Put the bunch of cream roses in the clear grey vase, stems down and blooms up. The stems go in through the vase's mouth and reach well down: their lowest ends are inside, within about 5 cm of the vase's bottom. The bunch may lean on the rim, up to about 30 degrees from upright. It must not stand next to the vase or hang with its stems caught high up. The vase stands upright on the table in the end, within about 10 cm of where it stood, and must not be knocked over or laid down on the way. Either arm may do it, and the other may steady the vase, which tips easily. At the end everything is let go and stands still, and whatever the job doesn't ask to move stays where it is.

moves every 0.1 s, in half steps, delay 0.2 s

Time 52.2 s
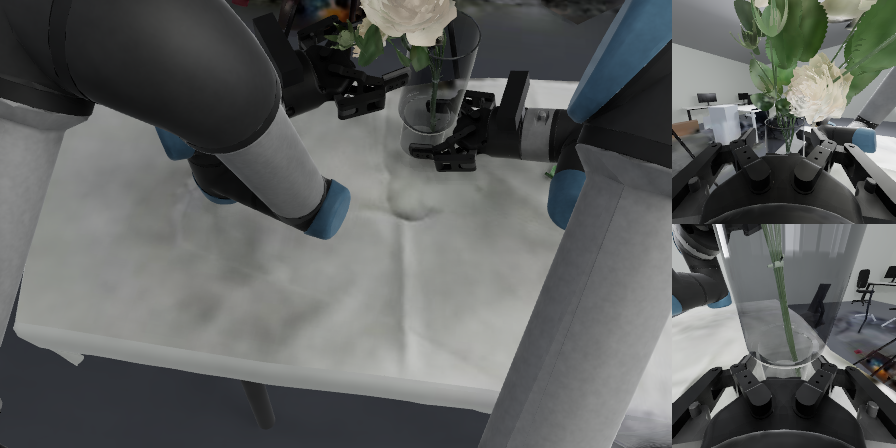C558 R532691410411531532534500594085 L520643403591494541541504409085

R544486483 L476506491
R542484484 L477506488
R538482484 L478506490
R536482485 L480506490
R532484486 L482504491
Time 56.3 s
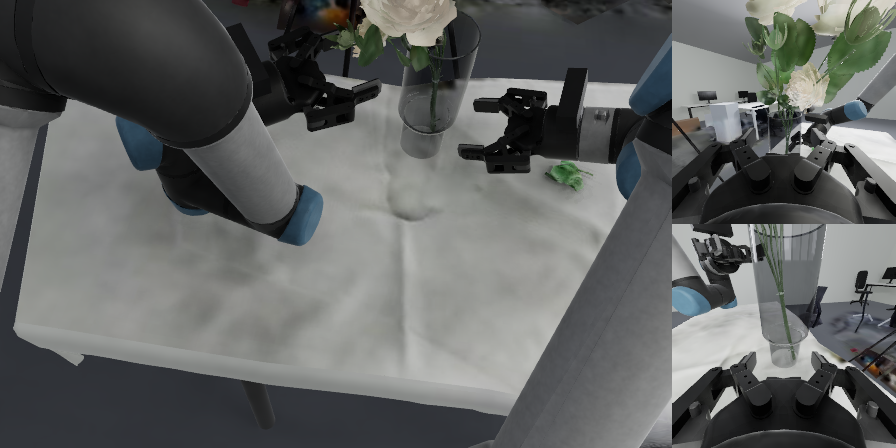C558 R548684404411531533534500594085 L511644399591497541541503409085

hold
hold
hold
hold
hold
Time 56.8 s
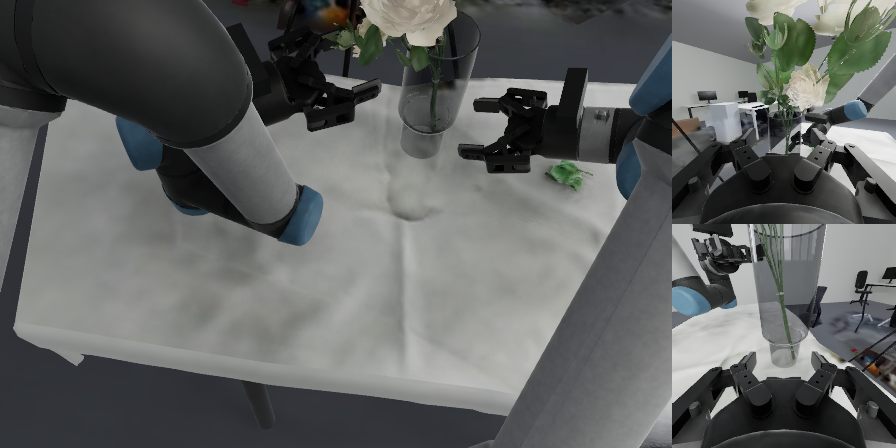C558 R548683404411531533534500594085 L511644399591497541541503409085

hold
hold
hold
hold
hold
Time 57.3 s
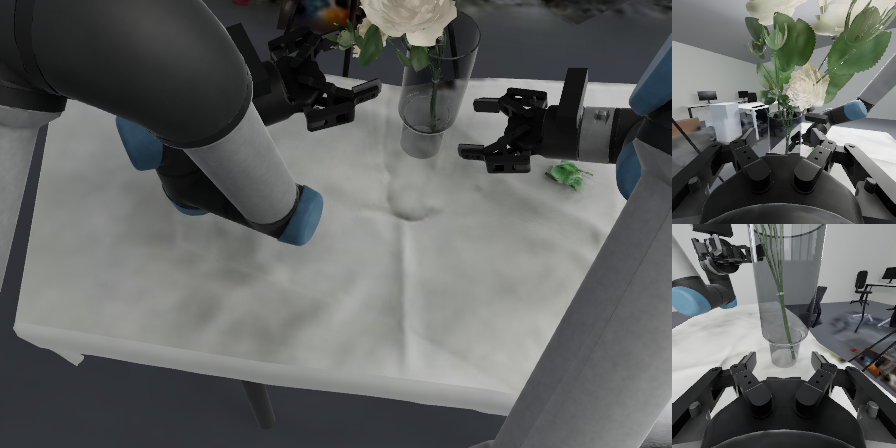C558 R548683404411531533534500594085 L511644399591497541541503409085

done
